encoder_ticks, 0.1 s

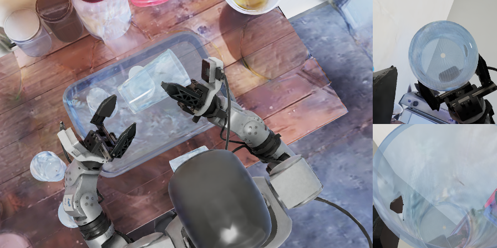R joints -16 -13 9 -31 92 16 8, 285 -20 280, 60 58 55, 67 2 -74, 70. L joints -19 29 15 -19 -73 36 -47, 268 75 261, 30 -79 53, -93 -11 36, 79. Camera 23 61 991, 22 -11 -97, -47 -88 -1
1869,1903,2155,1694,3095,2228,2143,70,1829,2378,2216,1832,1212,2462,1513,79

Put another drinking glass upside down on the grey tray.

1862,1905,2160,1689,3100,2225,2149,29,1833,2377,2211,1827,1207,2463,1511,80
